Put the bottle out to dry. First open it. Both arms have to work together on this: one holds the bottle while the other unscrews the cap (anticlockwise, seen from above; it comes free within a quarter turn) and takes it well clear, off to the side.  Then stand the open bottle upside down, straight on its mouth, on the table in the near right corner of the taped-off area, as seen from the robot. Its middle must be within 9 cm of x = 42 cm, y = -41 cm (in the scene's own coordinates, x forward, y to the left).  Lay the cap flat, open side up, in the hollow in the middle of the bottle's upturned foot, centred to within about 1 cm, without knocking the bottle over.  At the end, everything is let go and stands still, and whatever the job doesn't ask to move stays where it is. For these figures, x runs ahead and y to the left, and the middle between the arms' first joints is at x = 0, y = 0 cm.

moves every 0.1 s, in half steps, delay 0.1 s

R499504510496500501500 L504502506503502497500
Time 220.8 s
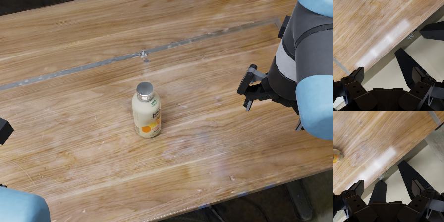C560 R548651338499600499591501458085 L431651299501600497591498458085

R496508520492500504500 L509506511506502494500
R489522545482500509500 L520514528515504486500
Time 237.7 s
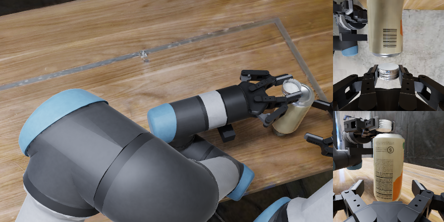C560 R582700365406498534534498594085 L568671368595500531469500595035

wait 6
L514504503
L526508505
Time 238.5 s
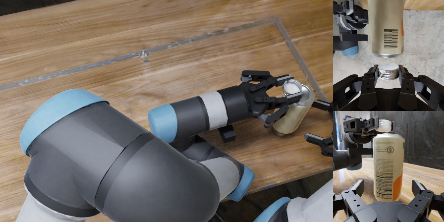C560 R582700365406498534534498594085 L568671367595500531469500595035

L535510508
L533510507
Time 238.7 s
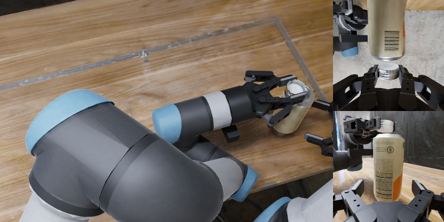C560 R582700365406498534534498594085 L571672368595500531469500595035

L523508506
L512508502
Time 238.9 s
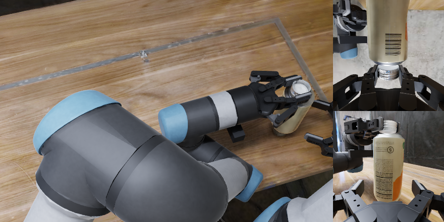C560 R582700365406498534534498594085 L574673369595500531469500595035

L504506501500500500529
L502502501500500500529
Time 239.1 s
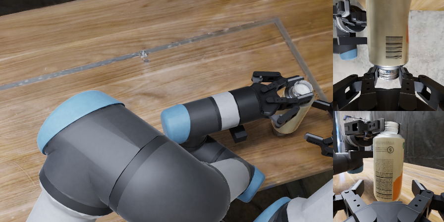C560 R582700365406498534534498594085 L574674369595500531469500595035

L502500501500500500529
L502498501500500500520
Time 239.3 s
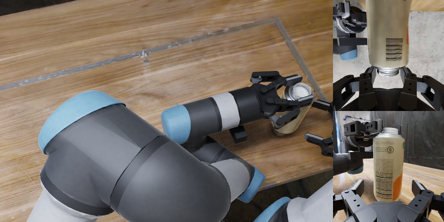C560 R582700365406498534534498594085 L574674369595500531469500595051

L500498500500500500507
hold
